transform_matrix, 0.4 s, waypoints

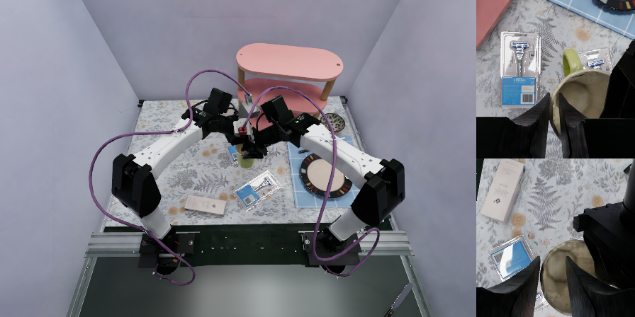R 268 15 223, -3 82 -58, 99 11 11, 28. L 338 7 210, 24 -73 -64, -92 -38 8, 9. Camera -128 24 852, 51 1 -86, 0 -100 -2
right matrix: -0.151 0.988 -0.030 0.268 0.568 0.112 0.816 0.015 0.809 0.106 -0.578 0.223; gripper: 0.028
left matrix: 0.300 -0.922 0.244 0.338 -0.572 -0.378 -0.728 0.007 0.764 0.078 -0.641 0.210; gripper: 0.009

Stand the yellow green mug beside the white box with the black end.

right matrix: -0.117 0.991 -0.057 0.261 0.591 0.116 0.799 -0.004 0.799 0.060 -0.599 0.229; gripper: 0.029
left matrix: 0.284 -0.927 0.246 0.337 -0.556 -0.368 -0.745 0.005 0.781 0.074 -0.620 0.217; gripper: 0.000
